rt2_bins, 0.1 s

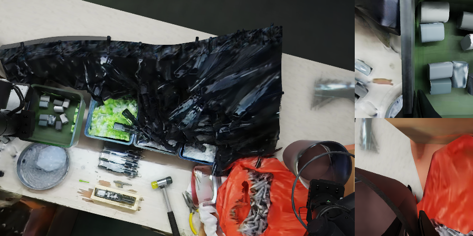R 438 -576 232, 50 -40 -77, -87 -21 -45, 14. L 462 198 115, 28 -8 -96, 10 -99 12, 3. Camera 348 -131 890, 27 -8 -96, 19 -97 13

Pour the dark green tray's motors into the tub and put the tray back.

0 128 128 128 128 128 128 234 128 128 128 128 128 128 255
